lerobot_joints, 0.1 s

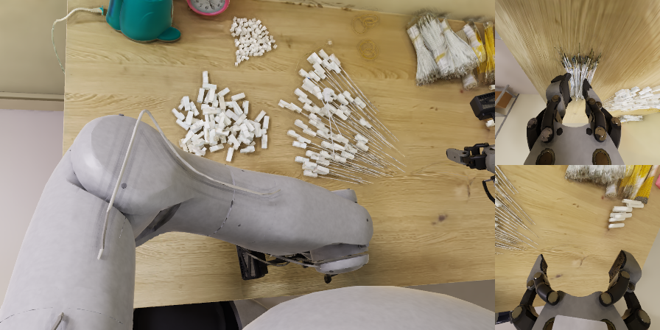R joints -98 -57 113 -109 -70 -20 68, 367 -496 114, 49 -19 -85, 18 -93 31, 121. L joints 20 -98 22 -83 -157 -18 58, 209 -135 26, 3 -17 -99, 99 14 1, 19. Camera 152 201 857, 22 -29 -93, -7 -96 28
{"right_j1.pos": -98.5, "right_j2.pos": -57.2, "right_j3.pos": 112.7, "right_j4.pos": -109.1, "right_j5.pos": -69.6, "right_j6.pos": -19.9, "right_j7.pos": 68.3, "right_grip.pos": 100, "left_j1.pos": 20.4, "left_j2.pos": -97.5, "left_j3.pos": 22.0, "left_j4.pos": -82.8, "left_j5.pos": -156.9, "left_j6.pos": -17.7, "left_j7.pos": 58.3, "left_grip.pos": 16}

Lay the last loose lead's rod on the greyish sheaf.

{"right_j1.pos": -98.5, "right_j2.pos": -57.2, "right_j3.pos": 112.7, "right_j4.pos": -109.1, "right_j5.pos": -69.6, "right_j6.pos": -19.9, "right_j7.pos": 68.3, "right_grip.pos": 100, "left_j1.pos": 20.5, "left_j2.pos": -97.3, "left_j3.pos": 22.0, "left_j4.pos": -83.2, "left_j5.pos": -156.8, "left_j6.pos": -17.9, "left_j7.pos": 58.1, "left_grip.pos": 17}
